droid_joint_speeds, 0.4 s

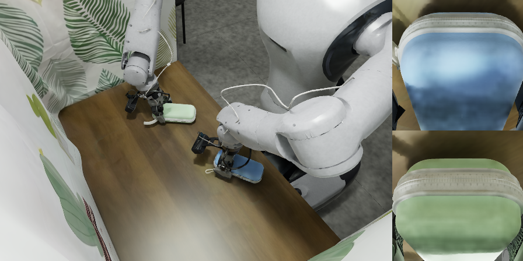R joints 19 -64 -68 -80 96 30 29, 364 -245 28, -22 15 -96, -58 -81 0, 83. L joints -7 -77 44 -102 -18 27 -37, 271 74 27, -1 -1 -100, -81 -59 1, 92. Camera 587 410 873, -28 -50 -82, -87 50 -1

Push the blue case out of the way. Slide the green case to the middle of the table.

[-0.09, -0.05, 0.21, 0.04, 0.47, 0.21, -0.34, 0.50, -0.08, -0.12, 0.09, -0.02, 0.19, -0.21, -0.03, 0.50]
